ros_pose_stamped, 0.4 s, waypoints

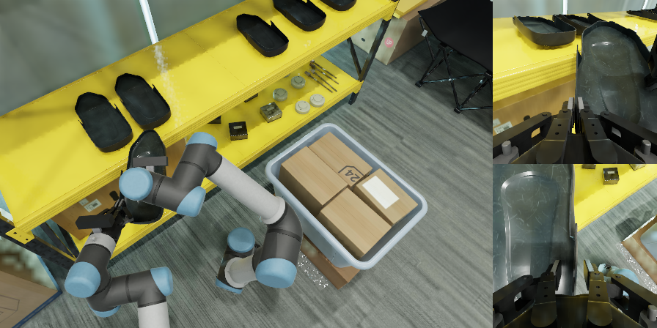R 238 -191 591, 19 -39 -90, -90 -44 0, 29. L 339 -90 574, 35 -83 -43, -90 -42 8, 4. Camera -183 142 1503, 19 -48 -86, -93 -38 0
right_pose: {position: {x: 0.2382, y: -0.1911, z: 0.5906}, orientation: {x: 0.826, y: -0.518, z: 0.188, w: 0.115}}
right_gripper: {position: 0.0291}
left_pose: {position: {x: 0.3394, y: -0.0901, z: 0.5743}, orientation: {x: 0.725, y: -0.438, z: 0.429, w: 0.314}}
left_gripper: {position: 0.0039}

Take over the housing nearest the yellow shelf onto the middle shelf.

right_pose: {position: {x: 0.2363, y: -0.1872, z: 0.5988}, orientation: {x: 0.826, y: -0.518, z: 0.188, w: 0.115}}
right_gripper: {position: 0.0347}
left_pose: {position: {x: 0.3391, y: -0.0896, z: 0.5757}, orientation: {x: 0.724, y: -0.438, z: 0.430, w: 0.315}}
left_gripper: {position: 0.0002}
